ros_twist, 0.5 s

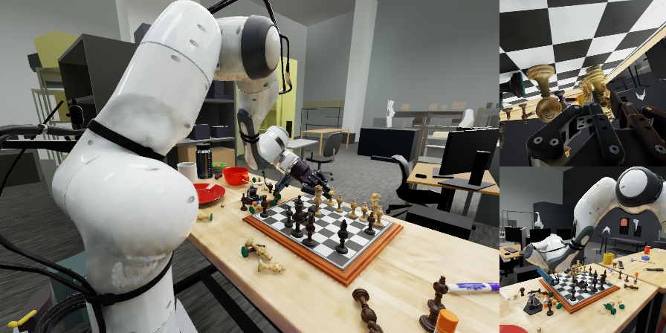R 645 27 81, 23 -82 -52, 95 8 29, 21. Camera -39 -310 370, 64 73 -25, 75 -66 0

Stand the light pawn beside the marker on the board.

twist: {linear: {x: 0.000, y: -0.003, z: -0.015}, angular: {x: 0.00, y: 0.00, z: 0.00}}
gripper: {position: 0.000}
